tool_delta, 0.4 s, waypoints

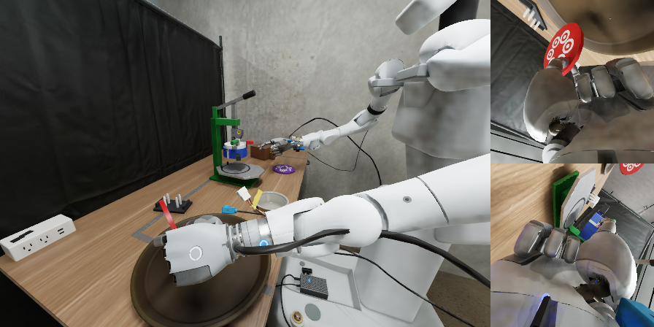R 119 250 921, -69 16 -70, 65 -27 -71, 66, tips -28 -119 246, -26 -201 247, -3 -140 142, 17 -141 135, 35 -148 125. L -154 274 308, -49 57 66, -72 17 -68, 7, tips -54 157 218, -55 173 221, -30 149 127, -9 151 124, 10 157 116. Camera 407, 0 34 94, 100 1 0

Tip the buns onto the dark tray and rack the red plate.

R500500500500500500501t500500500 L465487515493511532493t500500500
